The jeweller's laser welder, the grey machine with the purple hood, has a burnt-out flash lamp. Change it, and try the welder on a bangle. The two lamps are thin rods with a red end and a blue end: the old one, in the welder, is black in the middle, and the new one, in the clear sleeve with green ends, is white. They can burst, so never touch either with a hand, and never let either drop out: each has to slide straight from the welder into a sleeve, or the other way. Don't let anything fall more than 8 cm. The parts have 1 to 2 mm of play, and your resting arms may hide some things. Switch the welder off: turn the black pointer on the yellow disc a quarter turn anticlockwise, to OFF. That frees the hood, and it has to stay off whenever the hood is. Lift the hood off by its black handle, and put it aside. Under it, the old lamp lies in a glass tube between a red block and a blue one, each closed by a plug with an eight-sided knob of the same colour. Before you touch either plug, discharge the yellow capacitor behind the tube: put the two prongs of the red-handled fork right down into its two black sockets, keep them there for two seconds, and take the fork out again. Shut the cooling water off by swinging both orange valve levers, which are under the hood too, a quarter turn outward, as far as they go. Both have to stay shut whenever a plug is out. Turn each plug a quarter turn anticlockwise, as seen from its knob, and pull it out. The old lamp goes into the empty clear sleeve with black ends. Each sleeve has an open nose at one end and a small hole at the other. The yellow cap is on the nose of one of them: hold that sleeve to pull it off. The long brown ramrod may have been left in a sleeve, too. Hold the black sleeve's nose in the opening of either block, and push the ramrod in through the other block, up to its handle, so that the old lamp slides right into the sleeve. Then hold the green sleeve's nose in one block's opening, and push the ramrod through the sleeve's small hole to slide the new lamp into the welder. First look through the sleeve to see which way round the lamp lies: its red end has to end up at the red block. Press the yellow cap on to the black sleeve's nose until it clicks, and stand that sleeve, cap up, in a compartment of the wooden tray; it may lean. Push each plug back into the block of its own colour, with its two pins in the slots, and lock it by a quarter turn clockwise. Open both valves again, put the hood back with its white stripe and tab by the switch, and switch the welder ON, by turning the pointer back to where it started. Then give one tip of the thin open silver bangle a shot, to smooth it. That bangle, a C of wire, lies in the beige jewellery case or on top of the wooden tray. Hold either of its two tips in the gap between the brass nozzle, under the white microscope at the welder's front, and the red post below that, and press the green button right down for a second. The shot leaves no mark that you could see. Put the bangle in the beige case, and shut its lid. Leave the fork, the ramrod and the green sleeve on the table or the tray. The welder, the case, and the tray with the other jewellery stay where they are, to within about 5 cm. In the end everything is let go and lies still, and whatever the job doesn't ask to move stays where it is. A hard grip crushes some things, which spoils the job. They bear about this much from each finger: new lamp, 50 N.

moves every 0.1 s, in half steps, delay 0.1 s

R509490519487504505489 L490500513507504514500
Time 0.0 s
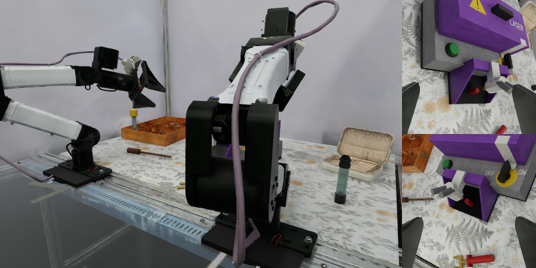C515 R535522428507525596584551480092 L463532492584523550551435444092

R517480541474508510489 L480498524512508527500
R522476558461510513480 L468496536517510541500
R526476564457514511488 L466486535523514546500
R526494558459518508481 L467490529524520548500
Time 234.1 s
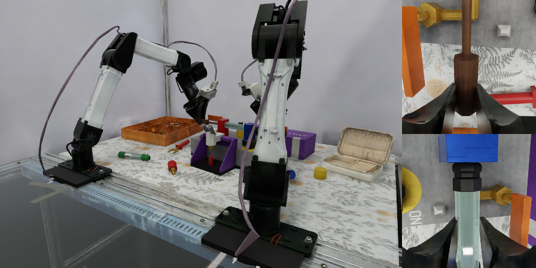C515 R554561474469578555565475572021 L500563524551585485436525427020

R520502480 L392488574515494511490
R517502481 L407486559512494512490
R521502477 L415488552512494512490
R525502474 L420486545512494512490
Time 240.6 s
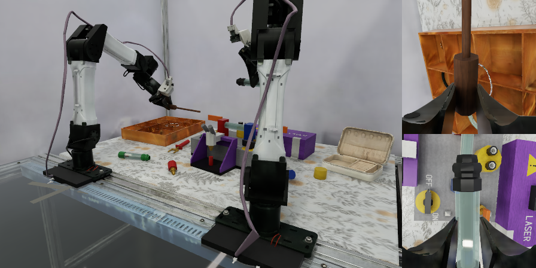C515 R540519476458573553558477578021 L466551551572567521453568444019

R437490528482508501490 L485488533531510470490
R450498523485506500490 L490488531527508475490
R447506524485508500490 L491486533529508474490
R446514526485510500490 L491486533532508473490
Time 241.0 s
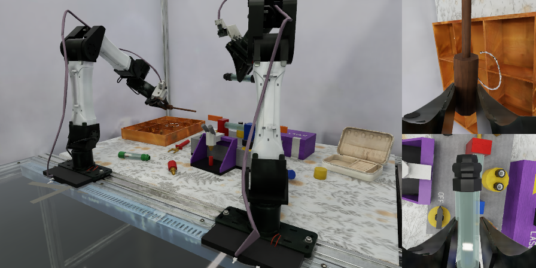C515 R530516479455574549557481580021 L461552555577558527459577452019

R435516537487510499490 L483492534534508469490
R448518533490508498490 L487490529529508476490
R447526535492508499490 L486490531531508475490
R450530539495510498490 L487494534534510474490
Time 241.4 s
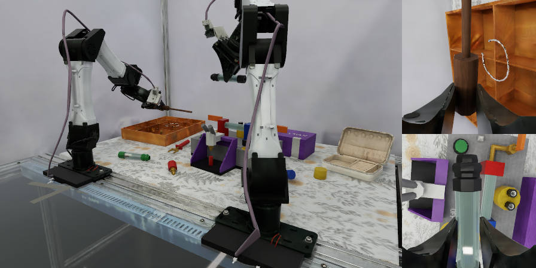C515 R519517481452576545556487582021 L457553559582547533467586460020

R442532551497510497490 L478512534533508471490
R453528551500508496490 L481516529525506478490
R447534555502508496490 L483524528520506480490
R448536558503510497490 L484526526517504481490
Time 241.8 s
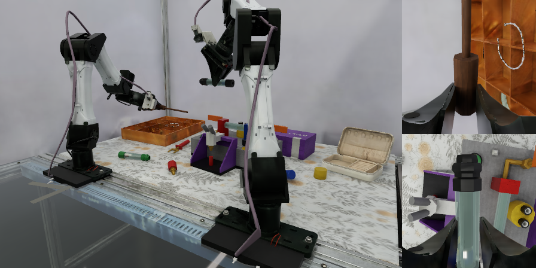C515 R509521483451577540555491583021 L452554563586534538475593473020

R440536561508510497490 L477536527515502481490
R451536555506510496490 L479540521509500484490
R443552553503508497490 L491528511505502489490
R445558554502510496490 L503508503504504491490
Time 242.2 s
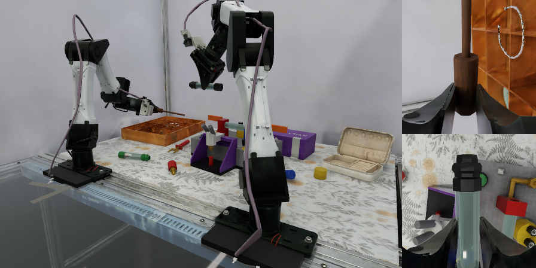C515 R500523486450576540554491584021 L448558567587527541481596479020

R437566557501510498490 L507504499501506492490
R454554554503510497490 L505512498499504493490
R446558550503510497490 L505516498496504494490
R445560548503510497490 L503520497495504496490
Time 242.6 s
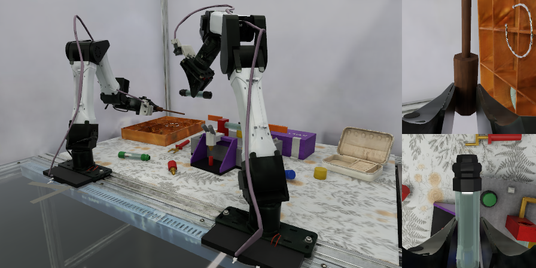C515 R491531489449577538554494584021 L448556567588524542482597482020

R436566550505510498490 L503522497494504495490
R450558548505510498490 L503524497493504497490
R446566546503508497490 L502524496493502497490
R447566549505510498490 L502524496493502497490
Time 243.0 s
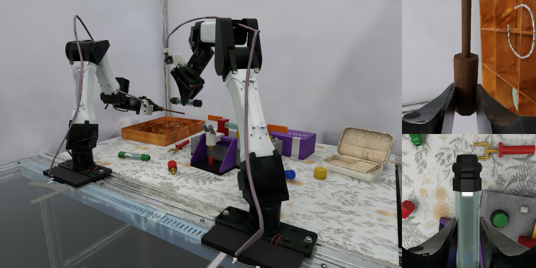C515 R483538491448577536553496585021 L449556567588523541483597483020

R440574550505510498490 L502524496493502497490
R456566544505510498490 L502524496493502497490
R451570541503508497490 L502524496493502497490
R451572539505510498490 L502524496493502497490
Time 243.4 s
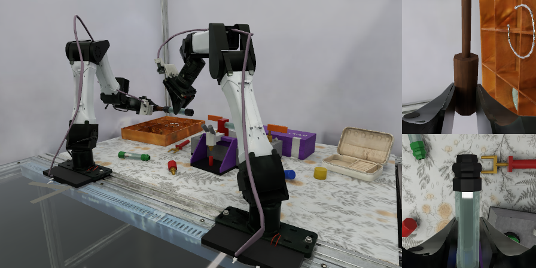C515 R475546493447577535553498585021 L449556567588523541483597483020

R445580543505510498490 L502524496495502498490
R459570538505510498490 L501522498
R457576537503508497490 L500512500
R459580536503510497490
